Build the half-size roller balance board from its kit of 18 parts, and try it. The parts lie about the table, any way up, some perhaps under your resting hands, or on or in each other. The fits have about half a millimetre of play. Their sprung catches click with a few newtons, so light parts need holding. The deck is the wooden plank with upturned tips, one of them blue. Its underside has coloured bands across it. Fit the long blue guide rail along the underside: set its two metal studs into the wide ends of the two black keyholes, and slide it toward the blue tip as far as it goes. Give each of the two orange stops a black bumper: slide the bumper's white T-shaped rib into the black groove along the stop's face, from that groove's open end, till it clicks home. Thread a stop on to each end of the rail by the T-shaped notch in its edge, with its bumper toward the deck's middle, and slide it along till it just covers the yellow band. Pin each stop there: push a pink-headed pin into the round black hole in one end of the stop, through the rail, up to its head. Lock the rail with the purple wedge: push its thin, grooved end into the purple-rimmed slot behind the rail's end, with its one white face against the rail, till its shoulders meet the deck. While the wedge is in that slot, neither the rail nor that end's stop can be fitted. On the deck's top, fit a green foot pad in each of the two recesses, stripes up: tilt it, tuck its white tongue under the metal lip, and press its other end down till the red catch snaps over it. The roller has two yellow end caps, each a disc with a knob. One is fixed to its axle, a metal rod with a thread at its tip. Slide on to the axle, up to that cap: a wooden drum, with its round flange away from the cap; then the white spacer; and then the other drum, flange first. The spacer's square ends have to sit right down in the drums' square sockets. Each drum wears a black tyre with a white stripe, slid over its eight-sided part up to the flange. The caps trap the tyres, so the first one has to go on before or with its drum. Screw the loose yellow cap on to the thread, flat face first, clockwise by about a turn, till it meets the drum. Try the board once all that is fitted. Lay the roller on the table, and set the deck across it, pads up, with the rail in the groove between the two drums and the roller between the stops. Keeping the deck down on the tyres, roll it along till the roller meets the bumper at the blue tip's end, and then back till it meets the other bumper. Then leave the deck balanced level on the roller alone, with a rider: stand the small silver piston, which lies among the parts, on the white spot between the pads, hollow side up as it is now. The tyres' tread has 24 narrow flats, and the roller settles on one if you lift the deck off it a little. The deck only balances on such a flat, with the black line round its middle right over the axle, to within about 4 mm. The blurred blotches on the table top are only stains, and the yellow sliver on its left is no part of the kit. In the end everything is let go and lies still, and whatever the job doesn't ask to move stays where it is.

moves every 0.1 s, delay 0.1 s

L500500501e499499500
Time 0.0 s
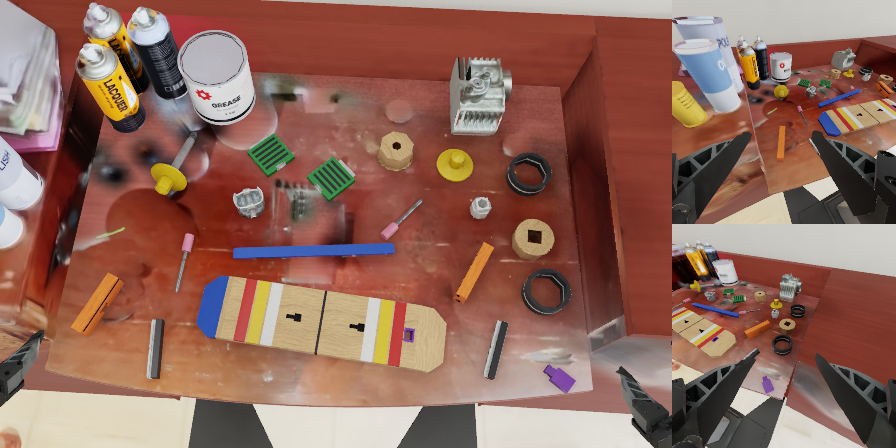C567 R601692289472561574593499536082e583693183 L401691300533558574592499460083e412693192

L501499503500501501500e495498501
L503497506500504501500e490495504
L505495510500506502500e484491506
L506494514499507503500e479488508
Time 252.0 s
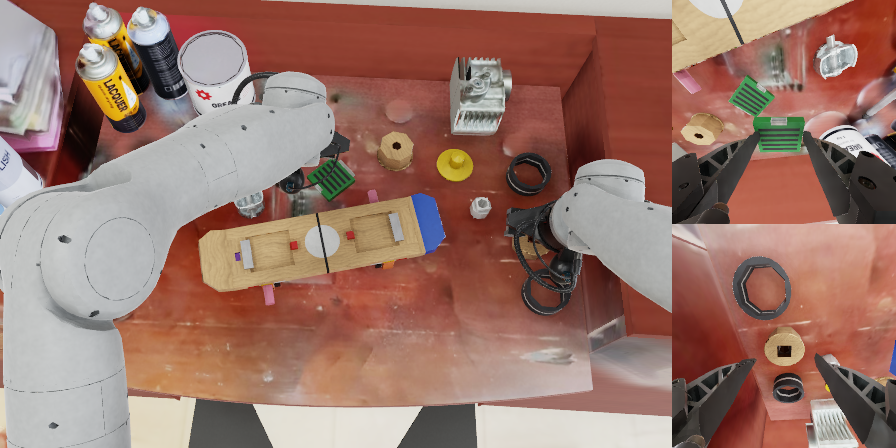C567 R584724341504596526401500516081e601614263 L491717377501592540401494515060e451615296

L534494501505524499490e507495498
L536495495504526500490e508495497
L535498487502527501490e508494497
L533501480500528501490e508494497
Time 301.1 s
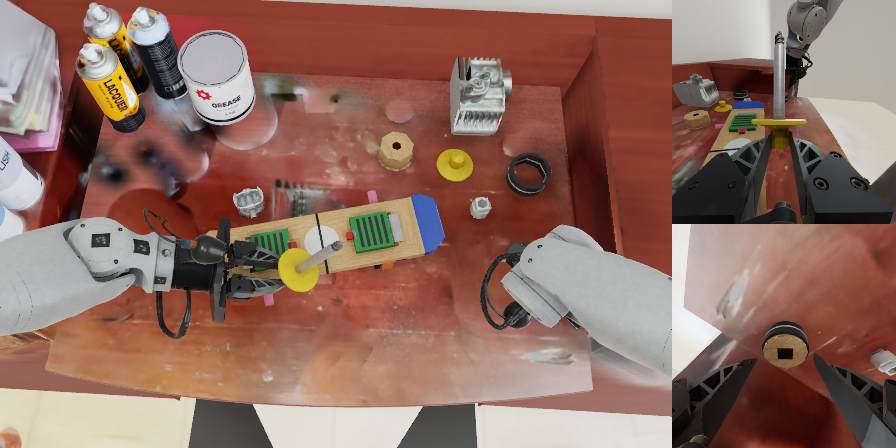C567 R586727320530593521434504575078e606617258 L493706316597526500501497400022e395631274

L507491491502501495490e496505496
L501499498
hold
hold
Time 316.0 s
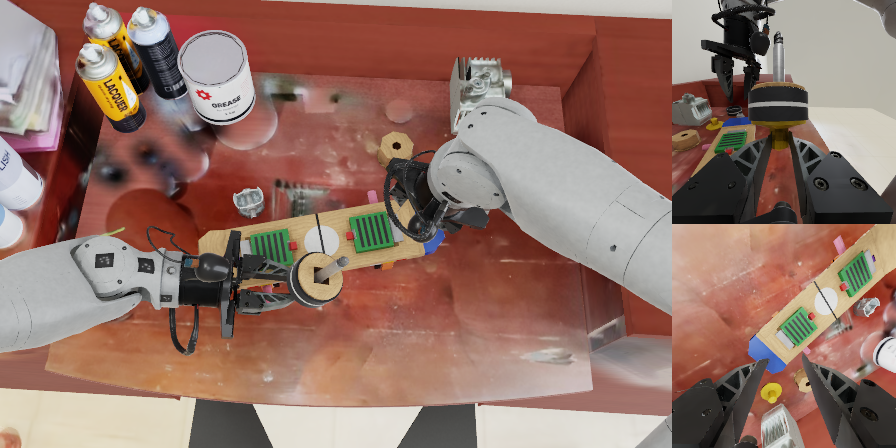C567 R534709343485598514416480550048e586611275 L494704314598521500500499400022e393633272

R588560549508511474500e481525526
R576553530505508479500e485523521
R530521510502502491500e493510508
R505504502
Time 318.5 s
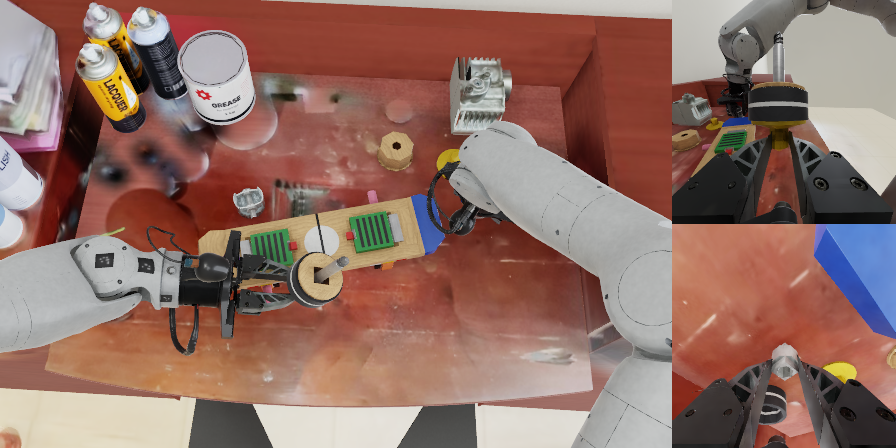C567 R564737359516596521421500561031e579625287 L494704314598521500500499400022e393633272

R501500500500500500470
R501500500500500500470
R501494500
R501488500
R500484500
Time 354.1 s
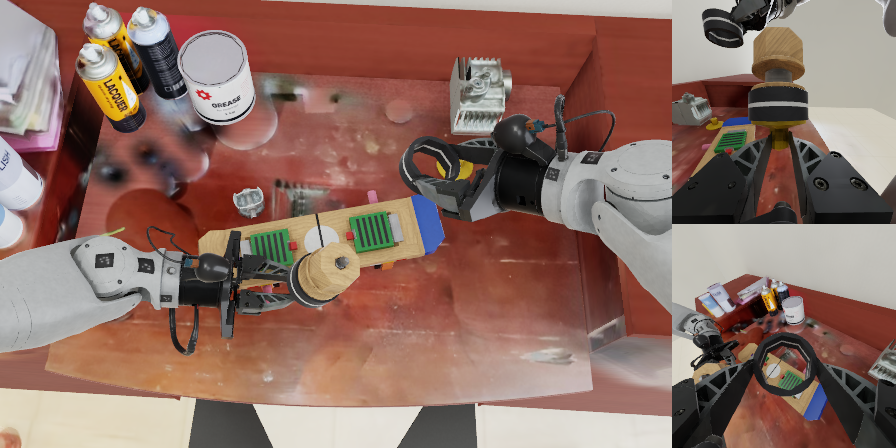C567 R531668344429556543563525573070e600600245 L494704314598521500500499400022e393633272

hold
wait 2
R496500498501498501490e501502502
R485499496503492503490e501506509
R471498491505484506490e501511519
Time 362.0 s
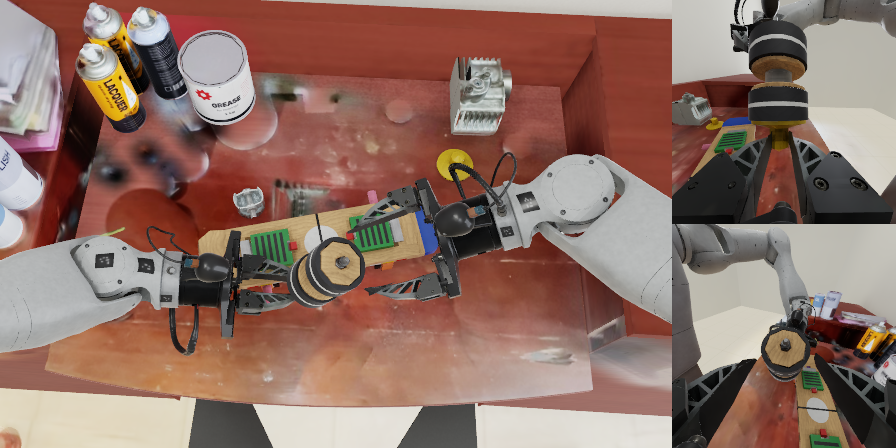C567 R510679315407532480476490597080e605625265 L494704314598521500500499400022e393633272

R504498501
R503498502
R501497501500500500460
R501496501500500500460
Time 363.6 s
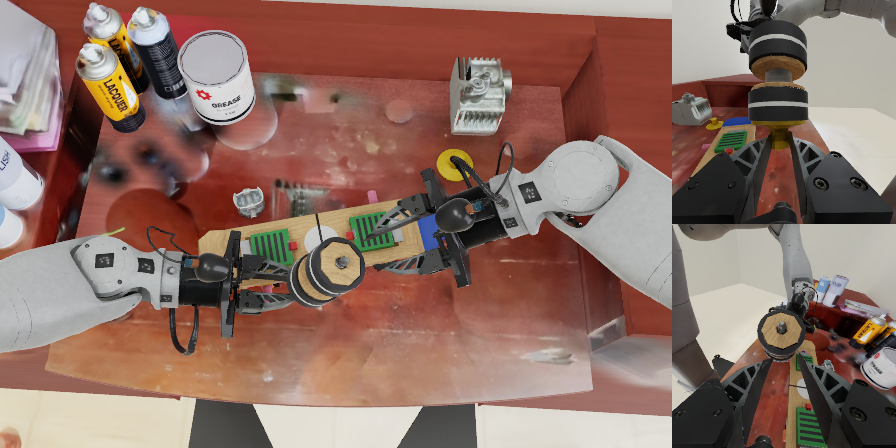C567 R515683321416553485470478593039e602619265 L494704314598521500500499400022e393633272

R515497518513499489500e490480495
R504499504503500498500
hold
hold
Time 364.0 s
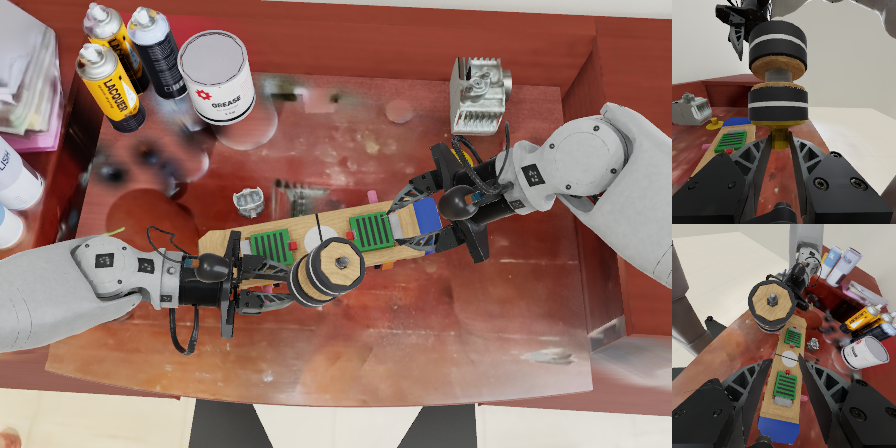C567 R520683327426567494464468588039e597610263 L494704314598521500500499400022e393633272

hold
R502503502500500498500e498499501
R506511509502501496500e495499504
R512522518504503493500e492499507
R519533525506504491500e489499511
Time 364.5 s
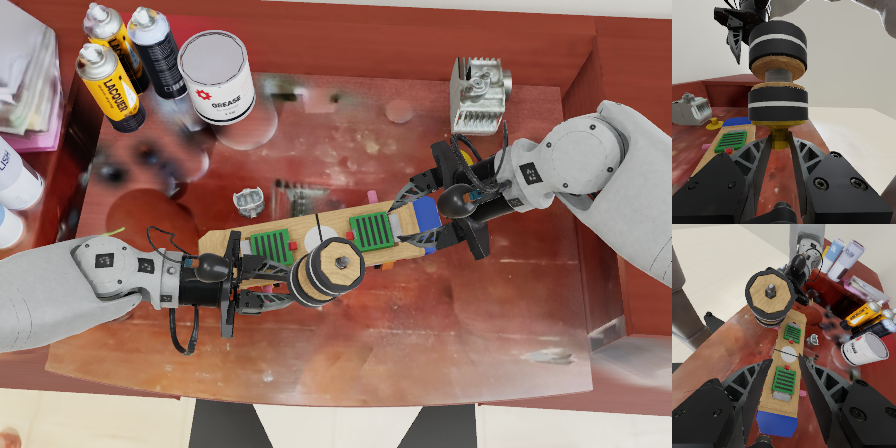C567 R522686330429570496463468587039e596609265 L494704314598521500500499400022e393633272

R526540532508504488500e485499514
R534545536509504485500e482500517
R539547539512502483500e479501519
R544546540514499481500e476502520
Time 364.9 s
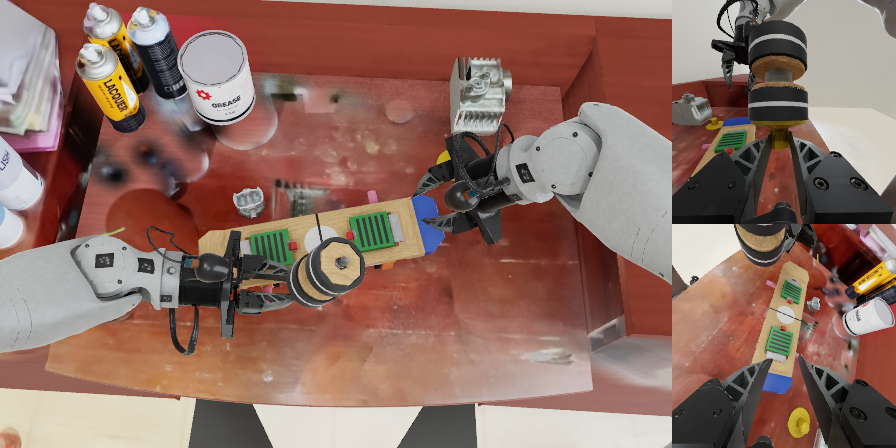C567 R534702344444582510461463584039e590609271 L494704314598521500500499400022e393633272

R547542540514496480500e473504521
R547537540515493479500e471506521
R544531539516489479500e470507521
R537524536515485480500e468509520
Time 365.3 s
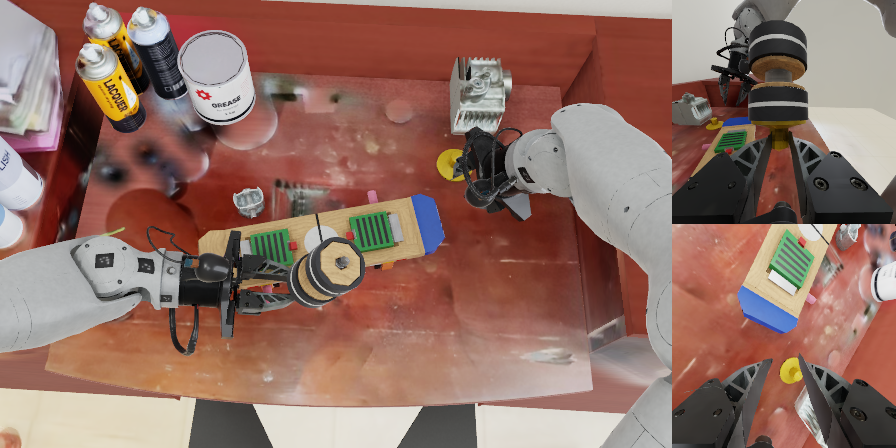C567 R555720363472592528439460569039e577611281 L494704314598521500500499400022e393633272

R530518533513481480500e467511519
R521513529511478481500e466513517
R511509525508476483500e467514515
R503508520506474484500e467515513
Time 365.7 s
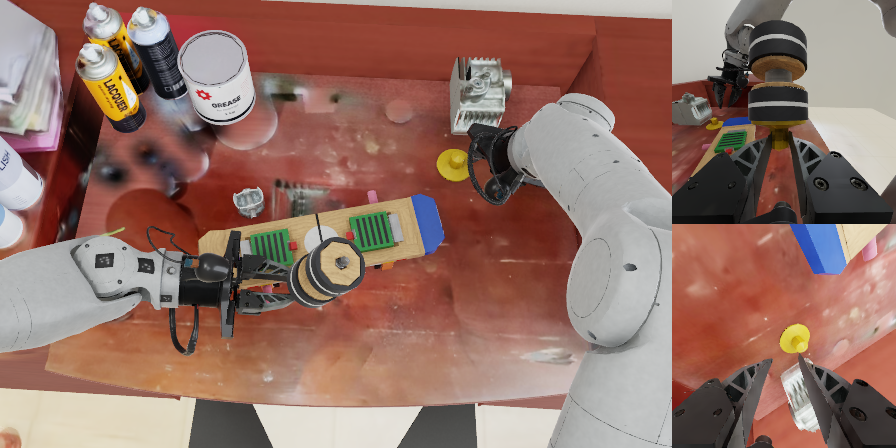C567 R564724374485592536415470542039e565615287 L494704314598521500500499400022e393633272

R496507515504474486500e469515511
R492506509501475487500e471515509
R490505505499477488500e473514507
R488505502498479490500e476513505
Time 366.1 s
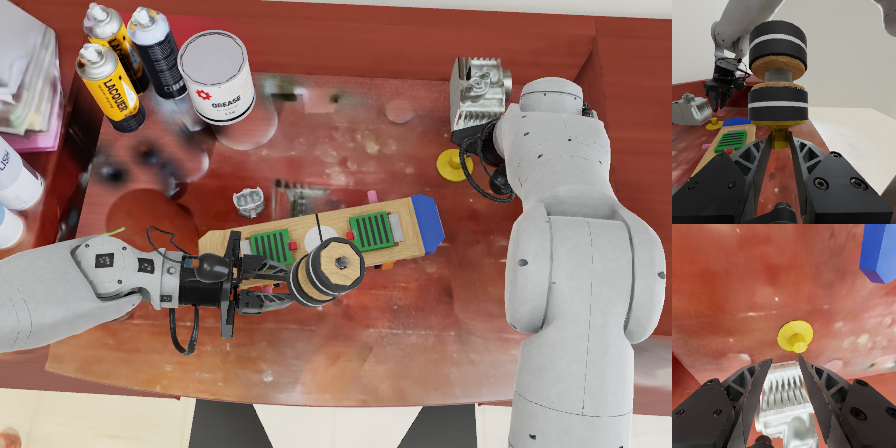C567 R561727379490593534401489501039e552621292 L494704314598521500500499400022e393633272

R488505499497482491500e480512503
R491505498497486493500e484510502
R492503499498490495500e488507501
R497502499499494496500e493504501
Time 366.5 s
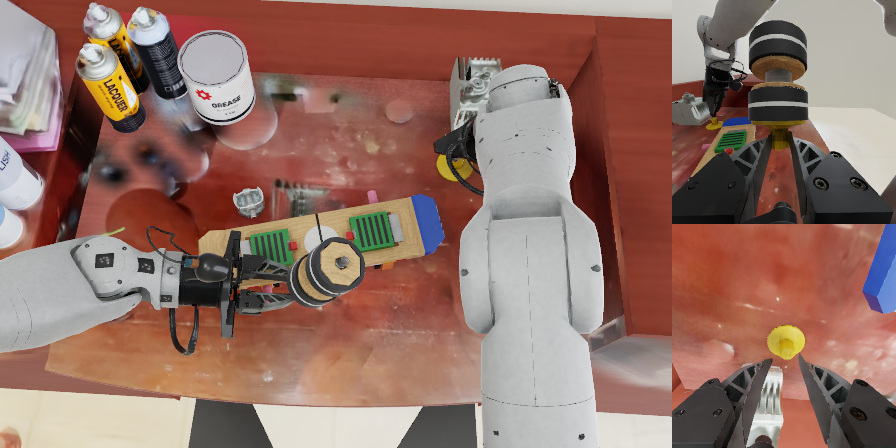C567 R557728379493596528402499480039e545625294 L494704314598521500500499400022e393633272

R498501500e497502500
hold
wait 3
R499506502
R499512504
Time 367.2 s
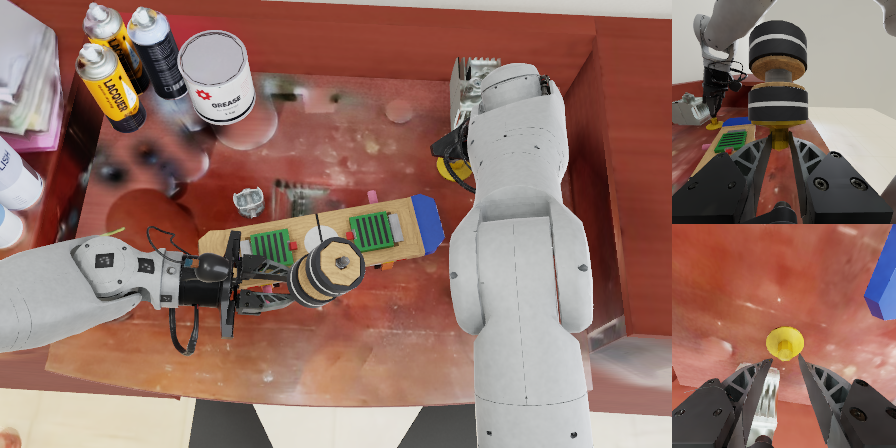C567 R556729379494596528403500477039e544626294 L494704314598521500500499400022e393633272

R499514503500499500500
R500514503
R501514504500499500500
R501514504
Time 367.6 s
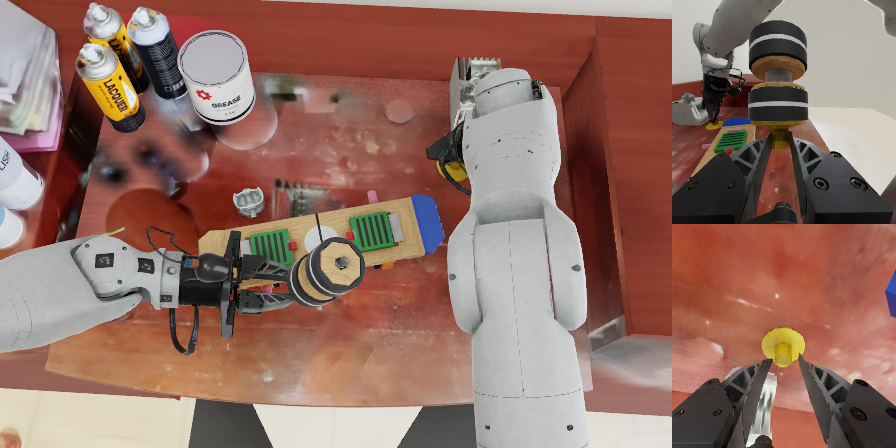C567 R555734381493596528403500476039e544630295 L494704314598521500500499400022e393633272

R501509503
R501505501
R502502501500500500461e507501501
R502501500500500501461e507500501
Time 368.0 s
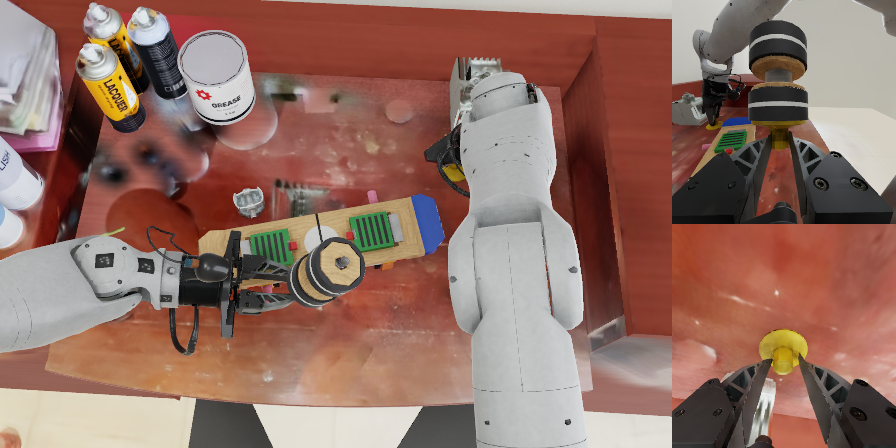C567 R555737382493596528403501475031e545634296 L494704314598521500500499400022e393633272

R500500500500501501477
R500500500500501500479
R501500500500501500479
R500500500500500500479
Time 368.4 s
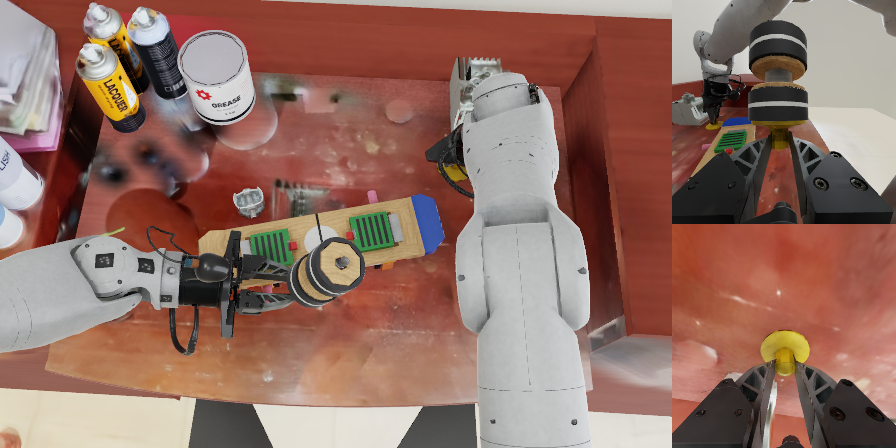C567 R555737382493596528403500475022e547634296 L494704314598521500500499400022e393633272

R503498494
R505496489
R506495489
R506496489
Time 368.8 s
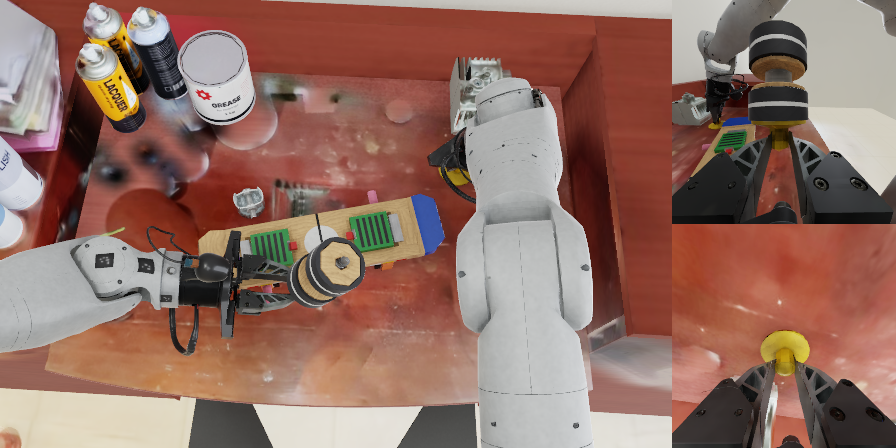C567 R556736379493596528403500475022e546630295 L494704314598521500500499400022e393633272

R506498488
R506499487
R506499489
R505499490
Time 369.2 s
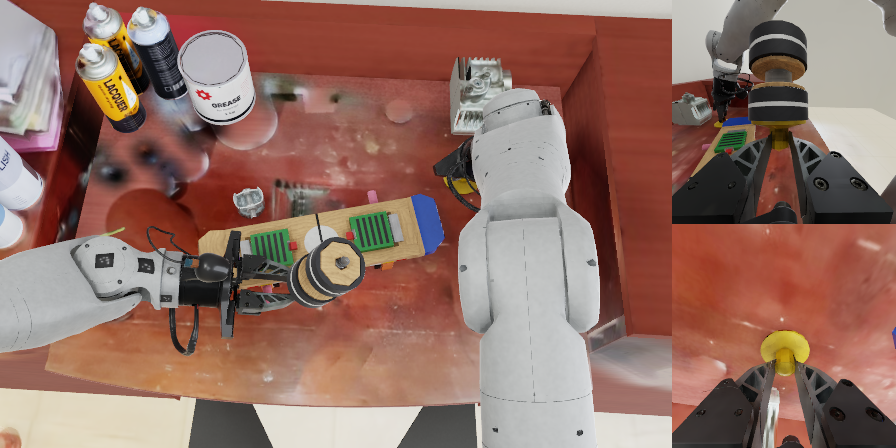C567 R558736374493596528403500475022e546626294 L494704314598521500500499400022e393633272

R505499491e505490497
R505498492e506491497
R503498493
R504499494
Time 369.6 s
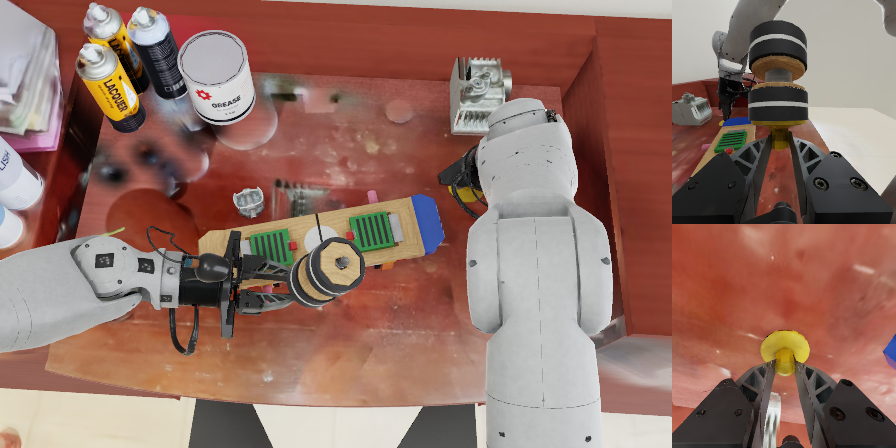C567 R559736371493596528403500475022e547623293 L494704314598521500500499400022e393633272

R504499494
R504499494
R504499495
R503499497
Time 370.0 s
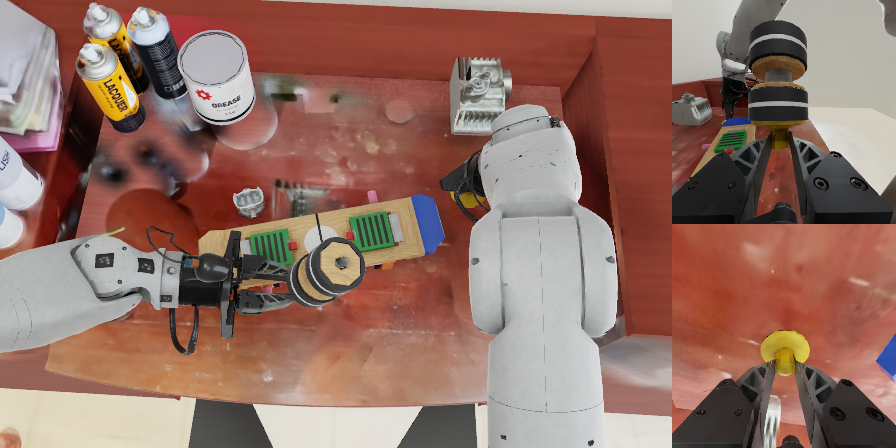C567 R560736368493596528403500475022e547621293 L494704314598521500500499400022e393633272

R503500497
R504500497
R504500497
R504500498
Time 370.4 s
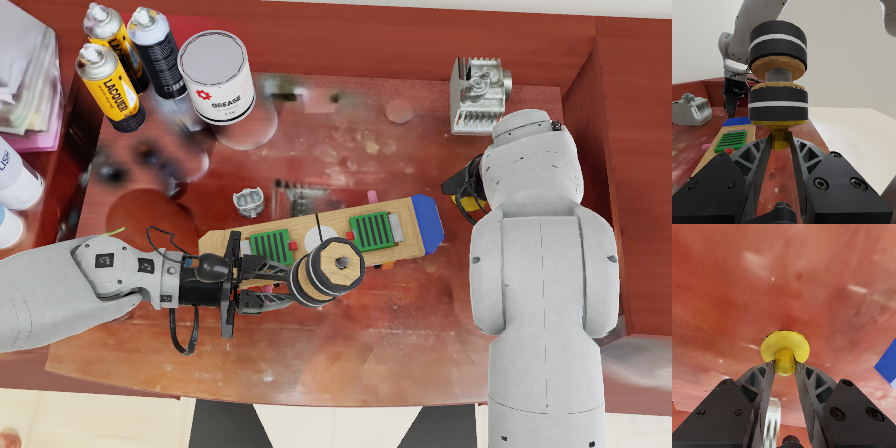C567 R561736367493596528403500475022e547620292 L494704314598521500500499400022e393633272

R503500497
R503500497
R503500498
R503500498
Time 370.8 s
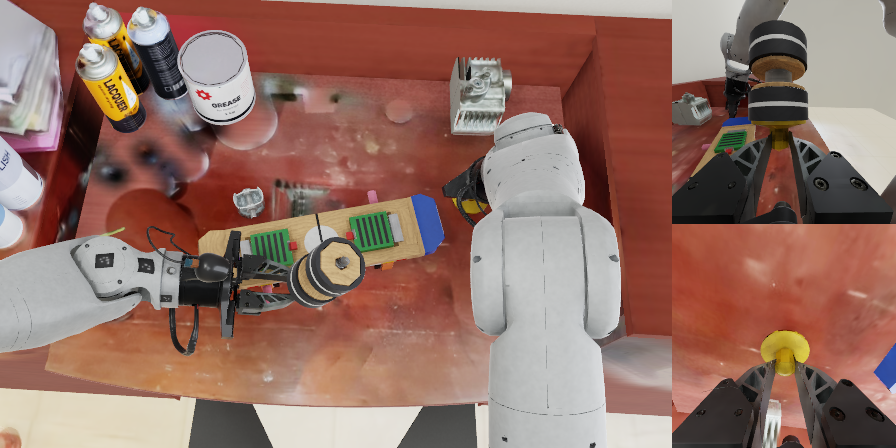C567 R561737366493596528403500475022e547620292 L494704314598521500500499400022e393633272

R504500498
R504499498
R504499497
R503500497
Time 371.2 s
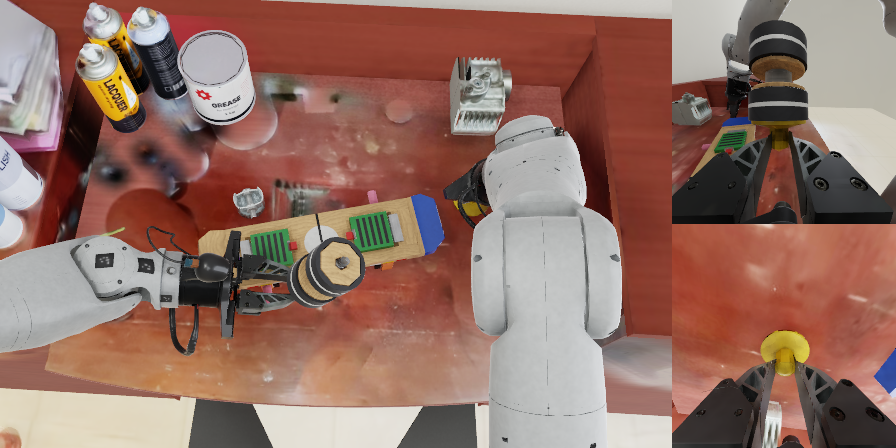C567 R561737365493596528403500475022e547620292 L494704314598521500500499400022e393633272

R503500498
R503500499
R503499499500501500514
R503499499500501500511
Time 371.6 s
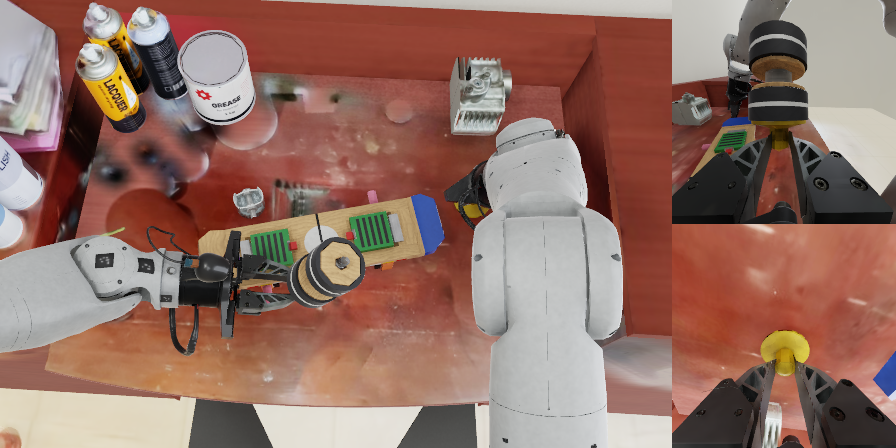C567 R562737364493596528403500475022e547619292 L494704314598521500500499400022e393633272

R502499500500501500508
R502500500
R502500500
hold
R502500500492500498500
R502500499484500496500
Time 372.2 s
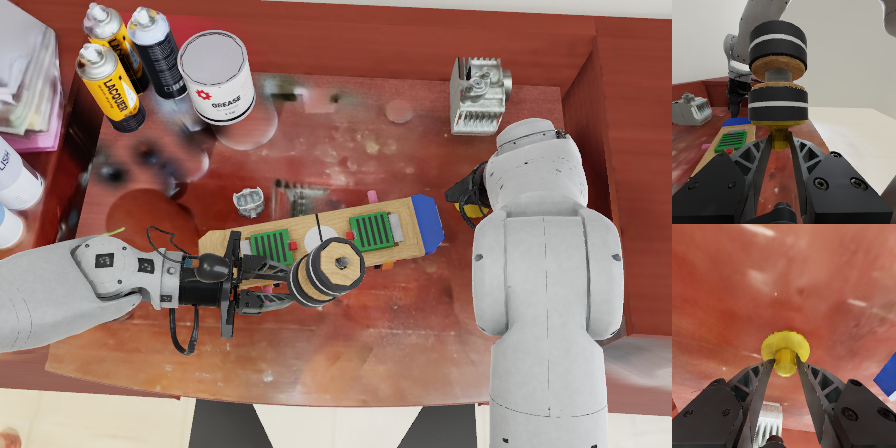C567 R562737363494597522403500475032e547622293 L494704314598521500500499400022e393633272

R500499503484500495500
R500501503483500494500
R500501503491500497500
R500502505
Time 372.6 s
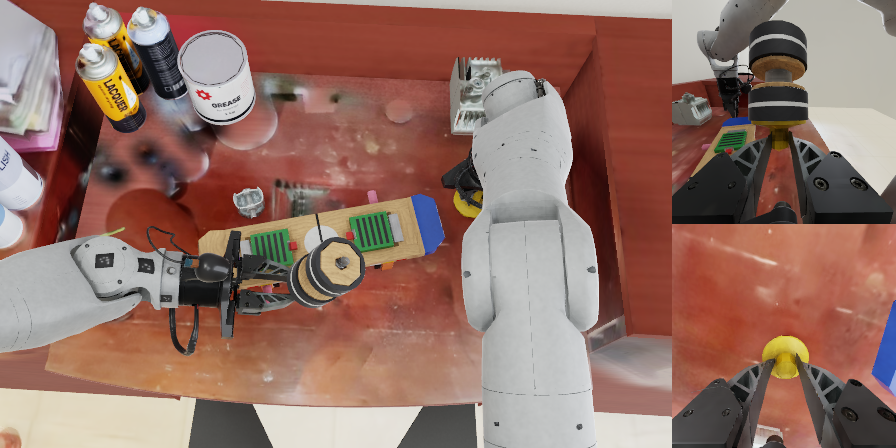C567 R562737363500600500403500475032e547631296 L494704314598521500500499400022e393633272

R502500501
hold
hold
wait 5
R500500500500500500468
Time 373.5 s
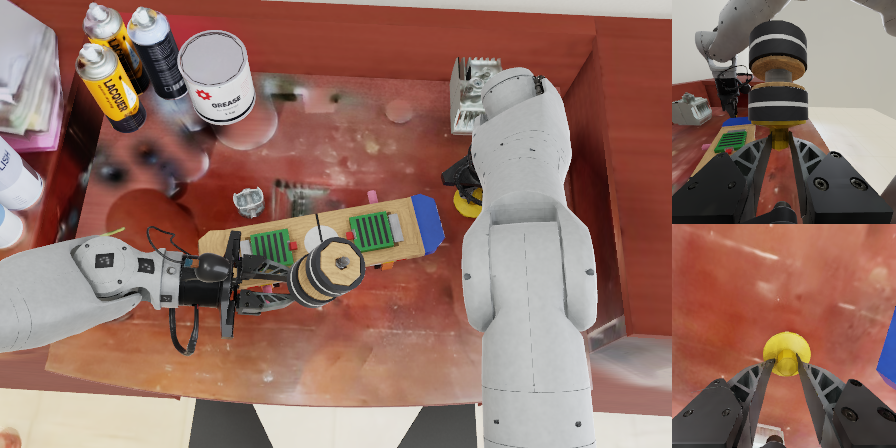C567 R562737364500600501403500476032e548633296 L494704314598521500500499400022e393633272

R500500500500500500468
R500500500500500500479
R500500500500500500479
R500500500500500500479
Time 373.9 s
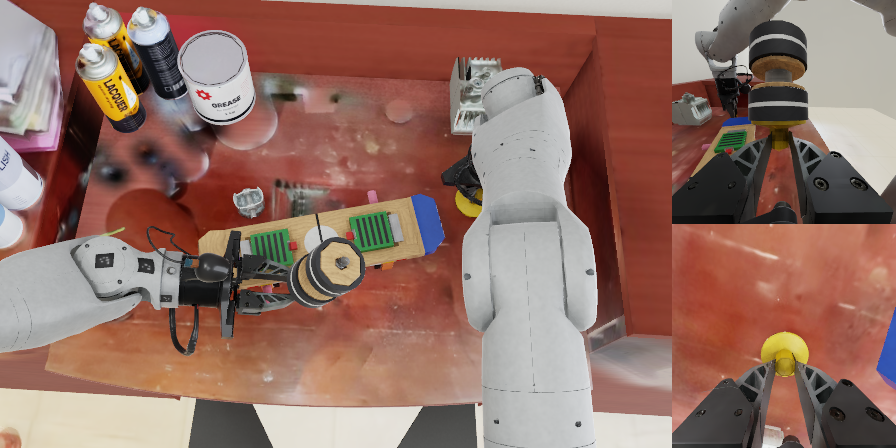C567 R562737364500600501403500476022e548632296 L494704314598521500500499400022e393633272

R500494500
R500488500
R500484500
R500486500
R499492500
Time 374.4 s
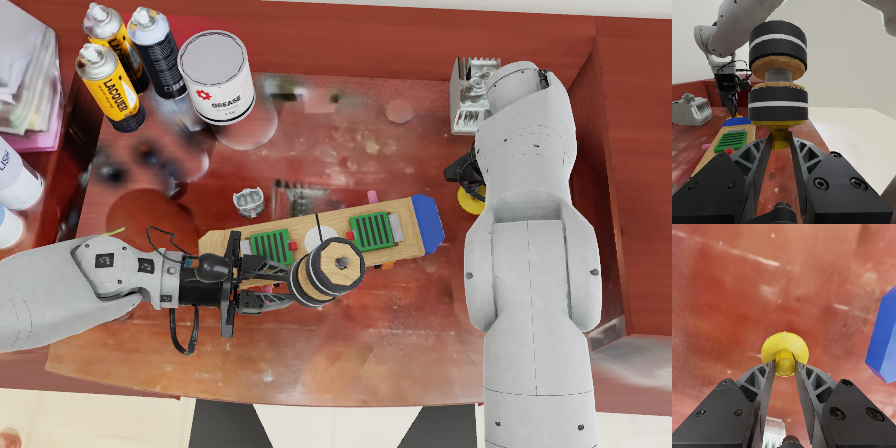C567 R563733363499600501403499476022e548630295 L494704314598521500500499400022e393633272

R499497500
hold
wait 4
R500499500500499500490e500500500
R500497500500497501490e503496499
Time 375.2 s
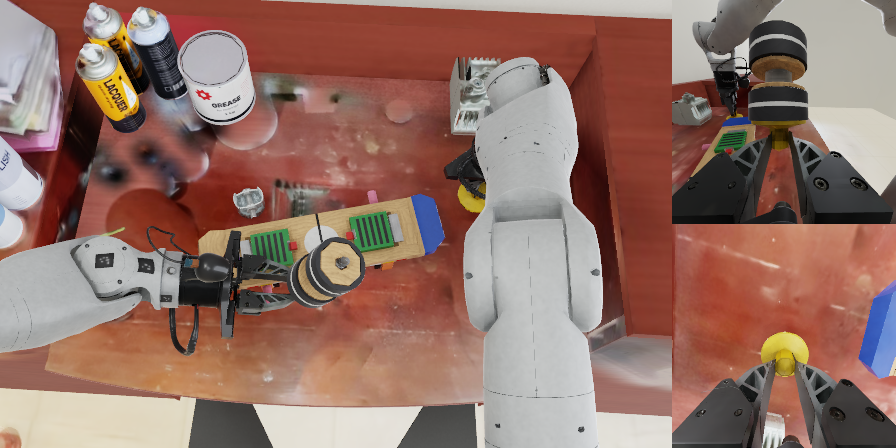C567 R563732363499600500403500476022e548628295 L494704314598521500500499400022e393633272

R500493500502495502490e507490498
R499489499503493504490e511484496
R496485498503490506490e514480494
R490482497504487508490e517477492
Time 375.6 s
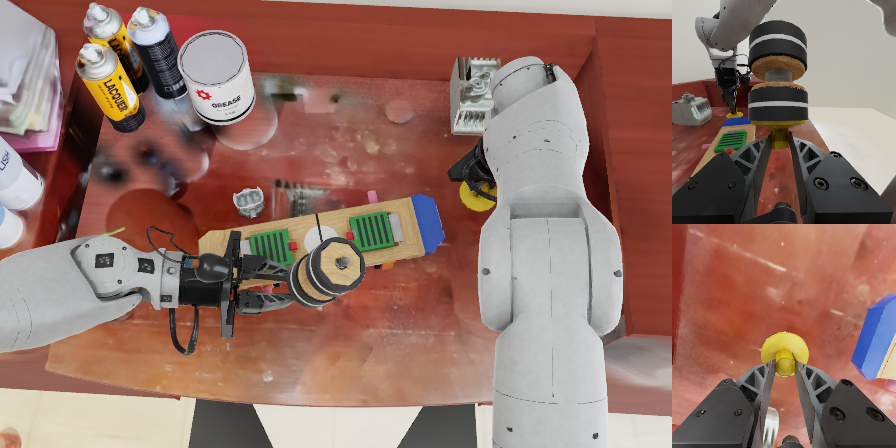C567 R563729363496600503406498466022e550624294 L494704314598521500500499400022e393633272

R483477494505484509490e519473489
R474472491505480511490e521471486
R466467489506476512490e522471483
R460462485507473512490e523470480
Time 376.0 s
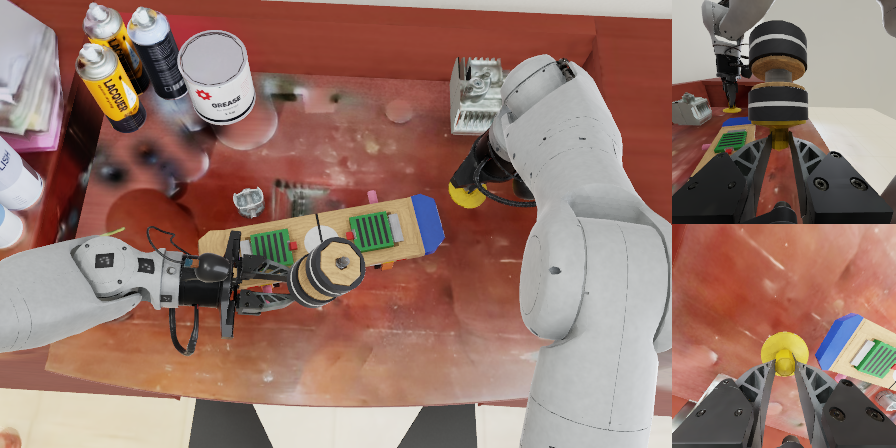C567 R555719360483598507420490441022e558613288 L494704314598521500500499400022e393633272

R454457480508470512490e523470477
R451452475510467512490e524472474
R451449470511464511490e524474472
R453448465511463509490e522477472
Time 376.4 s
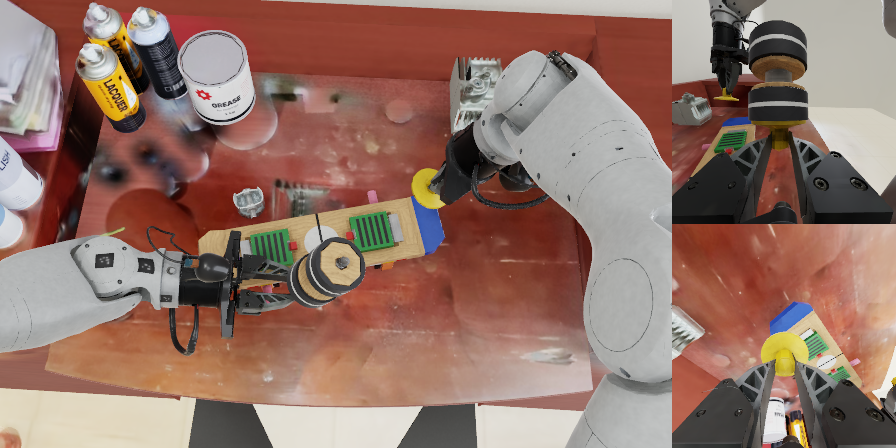C567 R537702352465593507458491410022e567602278 L494704314598521500500499400022e393633272

R457449462512464507490e521480471
R464452461513465506490e520483471
R471456461513466504490e519486473
R479462463512469501490e517489475
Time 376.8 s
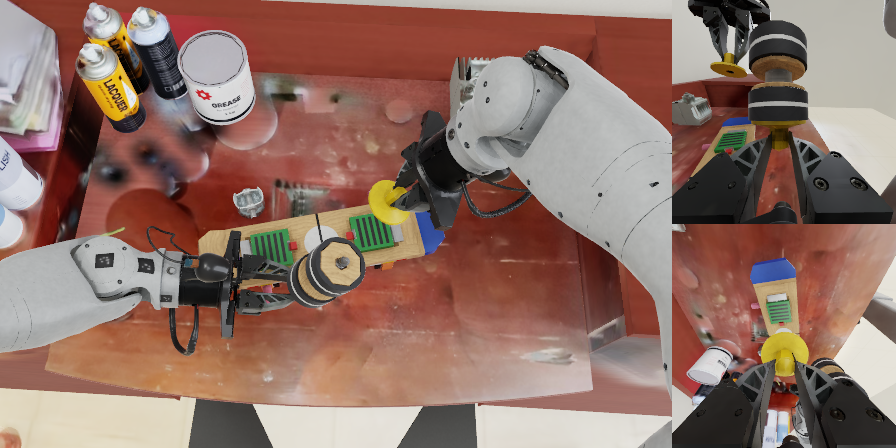C567 R521682336456590502511507401022e575594267 L494704314598521500500499400022e393633272

R484468468511473500490e514492478
R489475475510478499490e512494482
R494482481508484499490e509496486
R496489489504491500490e506498491
